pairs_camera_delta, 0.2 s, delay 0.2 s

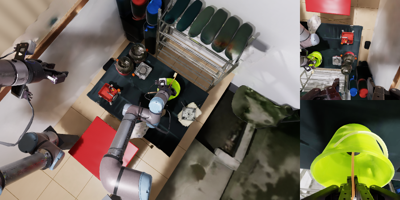R 134 -93 1246, 34 -41 85, -89 -44 14, 7. L -359 -118 732, 24 -20 95, -85 -51 11, 60. Camera 1299, 0 -22 -98

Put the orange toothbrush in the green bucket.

R: position x=+0 y=+7 z=+27 rotation rx=-0.1 ry=-0.1 rz=-0.1 grip=-7 | L: position x=+0 y=+0 z=+0 grip=+1
